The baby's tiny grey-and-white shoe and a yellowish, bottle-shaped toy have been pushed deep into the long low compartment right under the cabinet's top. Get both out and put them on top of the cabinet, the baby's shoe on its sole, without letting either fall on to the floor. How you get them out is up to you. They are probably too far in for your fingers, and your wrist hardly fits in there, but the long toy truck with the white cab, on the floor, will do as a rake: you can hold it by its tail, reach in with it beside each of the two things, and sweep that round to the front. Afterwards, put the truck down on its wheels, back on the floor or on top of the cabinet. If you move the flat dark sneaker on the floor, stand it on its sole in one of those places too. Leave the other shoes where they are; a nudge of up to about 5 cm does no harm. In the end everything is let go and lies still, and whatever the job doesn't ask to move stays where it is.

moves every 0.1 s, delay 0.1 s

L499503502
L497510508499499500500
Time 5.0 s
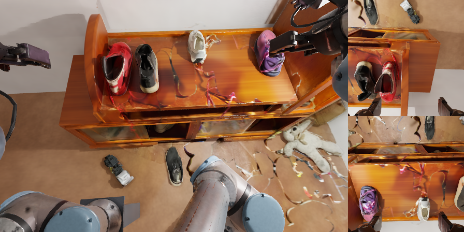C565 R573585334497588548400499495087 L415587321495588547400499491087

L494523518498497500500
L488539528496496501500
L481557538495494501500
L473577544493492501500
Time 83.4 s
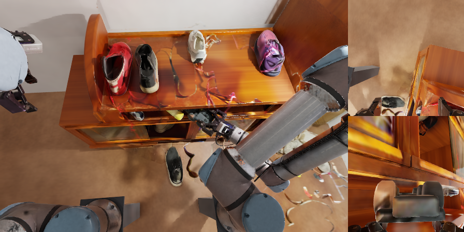C565 R540709347425519563436500423072 L407608311497600499472500596087

hold
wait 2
R506500498
R512500496501499500490
R516500495
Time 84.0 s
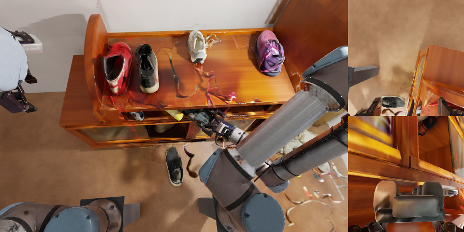C565 R540709347425519563436500423072 L407608311497600499472500596087

R521500495
R523500494
R523499494500499500490
R524499493
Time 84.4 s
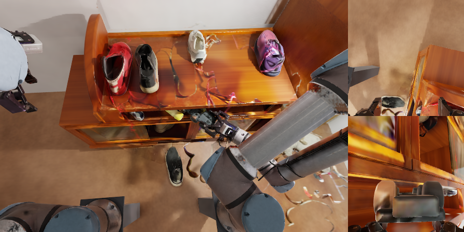C565 R544709345424519562437500423072 L407608311497600499472500596087

R524499493
R524499493500499500490
R524499493
R524499493501498500490
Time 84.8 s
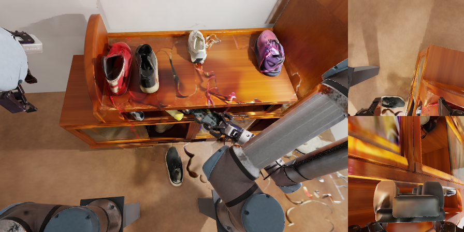C565 R549709344424519562437500422072 L407608311497600499472500596087

R524499493
R524499493
R524499493500498500490
R523500493
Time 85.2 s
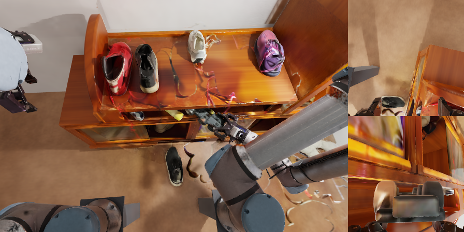C565 R554709342423519561438500421072 L407608311497600499472500596087

R523500491500497500490
R523500490500495500490
R522499489500494500490
R521499487500492500490
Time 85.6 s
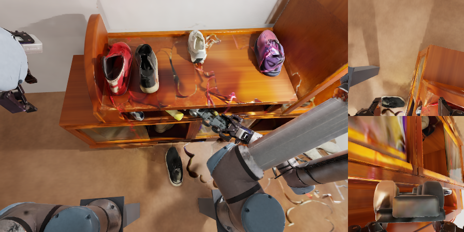C565 R560709340421519559440500420072 L407608311497600499472500596087

R520499486500491500490
R519499485500490500490
R518499484500488500490
R518499482500486500490
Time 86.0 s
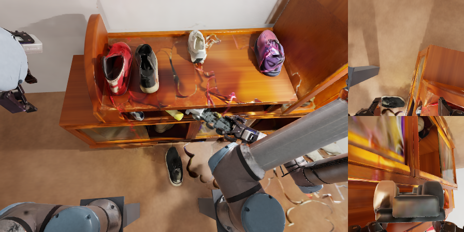C565 R565709337417518553446499416072 L407608311497600499472500596087

R517499482500485500490
R515499481500484500490
R514499481501483500490
R512499481501484499490
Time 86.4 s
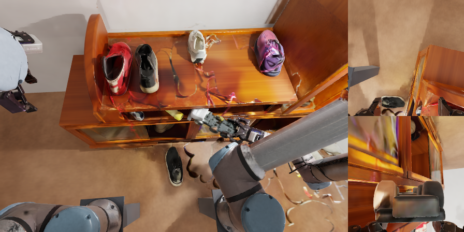C565 R568709333412518544455499411072 L407608311497600499472500596087

R510499484501485499490
R509499485500486500490
R508499486500487500490
R507499486500488500490
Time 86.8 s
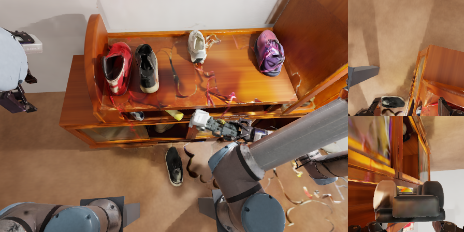C565 R571709328407519531468500405072 L407608311497600499472500596087

R506499487500488500490
R505499488500489500490
R504499490500490500490
R503494492500493500490
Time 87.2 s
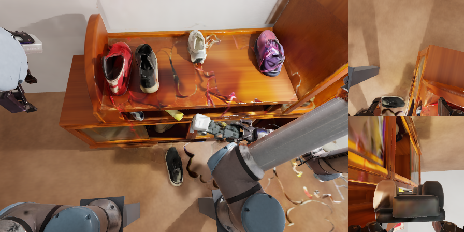C565 R572709325404519523477500403072 L407608311497600499472500596087

R502488493500496500490
R502482494
R502482496
R501485497
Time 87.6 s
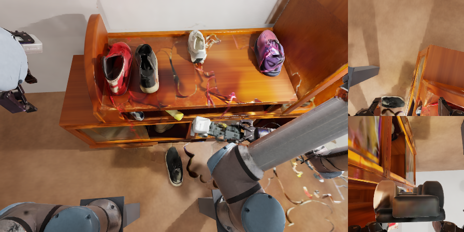C565 R573708323403519518482500402072 L407608311497600499472500596087

R501490498
R500494499
R500497500
R500498500
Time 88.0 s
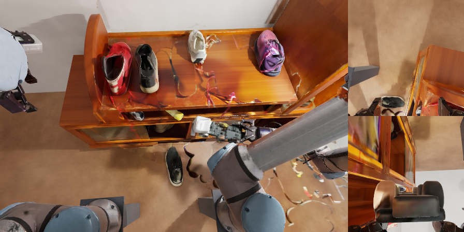C565 R573704322403519517482500402072 L407608311497600499472500596087

hold
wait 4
R502493500
R506473501
R509445502
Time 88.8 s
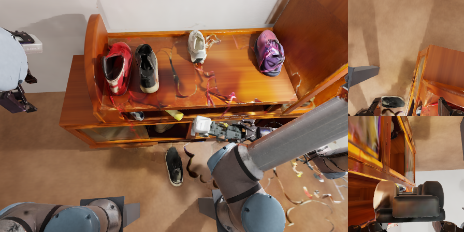C565 R573703322403519517482500402072 L407608311497600499472500596087

R510414501
R507389498
R501373495500501500490
R497399494
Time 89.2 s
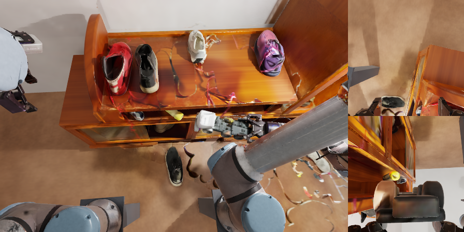C565 R576686323403519517482500402072 L407608311497600499472500596087

R491401491
R486413490
R486428491
R489449493
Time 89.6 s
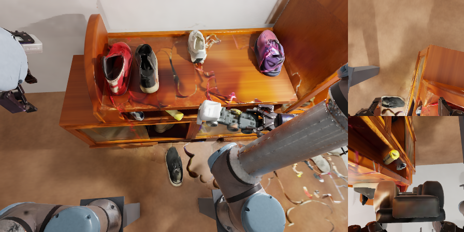C565 R574661321403519518482500402072 L407608311497600499472500596087

R492469495
R496484497
R498493499
R499497499
